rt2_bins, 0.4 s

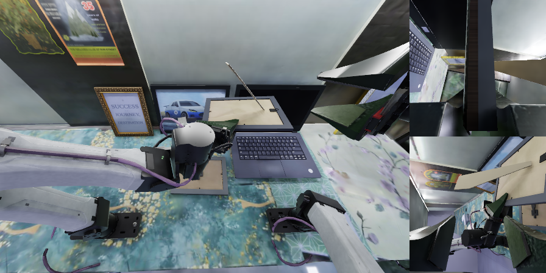R 136 -209 410, 86 46 -23, -3 -39 -92, 72. L 210 -84 257, 87 -49 -12, 18 9 98, 14. Camera -72 11 555, 63 -3 -78, -3 -100 1

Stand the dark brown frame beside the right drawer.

0 128 128 128 128 128 128 43 128 117 131 115 123 130 255
